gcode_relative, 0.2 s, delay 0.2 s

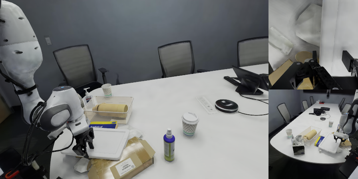R 389 -24 82, -2 -7 -100, 94 34 -4, 50. Camera 130 -528 648, 72 52 -46, 53 -84 -11

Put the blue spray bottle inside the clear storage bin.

G91 G1 X6.5 Y-11.7 Z39.4 A-1.7 B-1.9 C4.3 S80.2
